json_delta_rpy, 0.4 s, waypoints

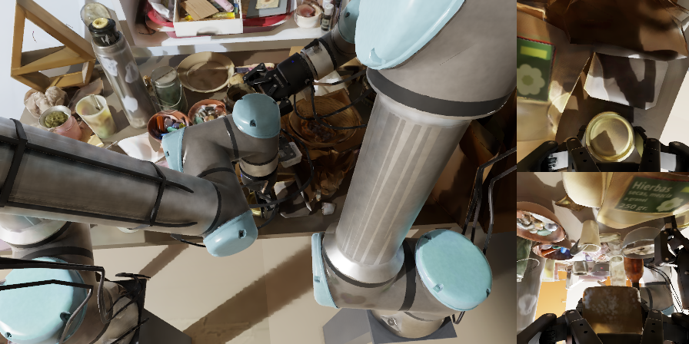R 388 -1 182, -32 88 -34, -94 -34 0, 66. L 236 -30 22, -1 0 -100, -94 -34 0, 64. Camera -123 -10 724, 53 -3 -85, -8 -100 -1

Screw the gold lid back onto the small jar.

{"right": {"position": {"x": 0.3, "y": 0.4, "z": -0.3}, "rotation": {"roll": -0.1, "pitch": 0.0, "yaw": -0.3}, "grip": 0.30}, "left": {"position": {"x": 6.1, "y": 6.7, "z": 147.0}, "rotation": {"roll": 0.4, "pitch": -0.4, "yaw": 9.3}, "grip": 0.27}}
